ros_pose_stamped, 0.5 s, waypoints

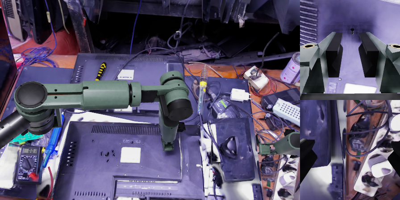R 400 -456 123, 24 1 -97, -2 -100 -1, 75. L 427 -102 108, 0 0 -100, -98 -19 0, 19. Camera 11 -75 967, 56 3 -83, 6 -100 0
right_pose: {position: {x: 0.4005, y: -0.4559, z: 0.1232}, orientation: {x: -0.992, y: 0.009, z: -0.122, w: 0.005}}
right_gripper: {position: 0.0754}
left_pose: {position: {x: 0.4266, y: -0.1016, z: 0.1081}, orientation: {x: -0.771, y: 0.637, z: 0.000, w: 0.000}}
left_gripper: {position: 0.0187}

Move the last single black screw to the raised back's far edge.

right_pose: {position: {x: 0.4015, y: -0.4589, z: 0.1242}, orientation: {x: -0.992, y: 0.010, z: -0.123, w: 0.006}}
left_pose: {position: {x: 0.4245, y: -0.1015, z: 0.0982}, orientation: {x: -0.771, y: 0.637, z: -0.002, w: 0.001}}
left_gripper: {position: 0.0208}
